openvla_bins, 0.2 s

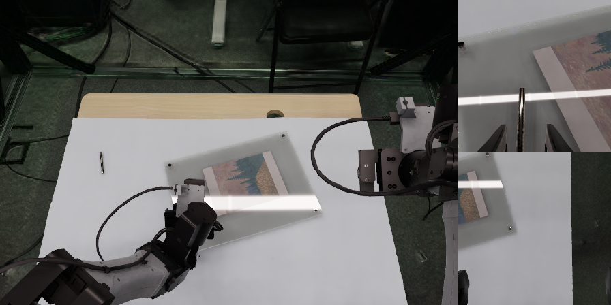R 264 32 617, 1 5 100, 100 -2 -1, 98. L -78 115 870, 5 -42 90, 100 4 -4, 29. Camera 849, -1 -50 -86

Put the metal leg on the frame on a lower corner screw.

128 128 128 128 128 128 255 128 129 131 129 129 128 72
